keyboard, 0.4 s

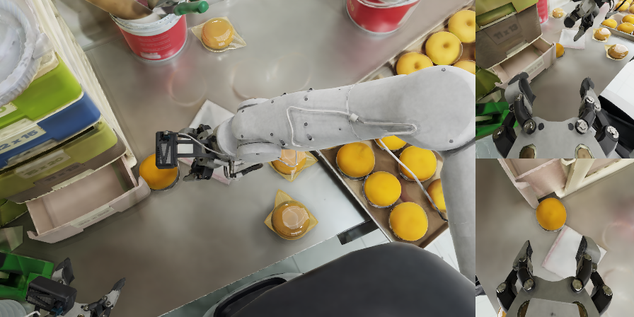R -112 910 269, -62 78 3, -4 -7 100, 91. L -259 823 26, 27 40 88, 95 1 -30, 91. Camera 1001, 0 96 28, 100 0 0

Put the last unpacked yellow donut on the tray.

R> a38 f2 s7 i1 q2 j1
